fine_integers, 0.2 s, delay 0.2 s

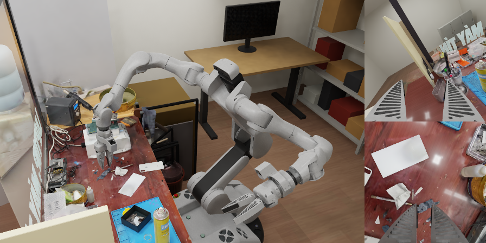R 578 -263 87, 10 0 -99, 98 18 10, 33. L 400 555 410, 95 -11 -29, -25 -82 -52, 99. Base. Camera 916 1072 1275, -44 -70 -56, -85 53 0
57784,-26343,8709,19572,23569,1047,3263,39987,55495,41013,-21851,7843,-16822,9867,0,0,0

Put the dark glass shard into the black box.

48617,-38102,6562,21637,22610,10,3400,39985,55495,41015,-21852,7844,-16821,10038,0,0,-18
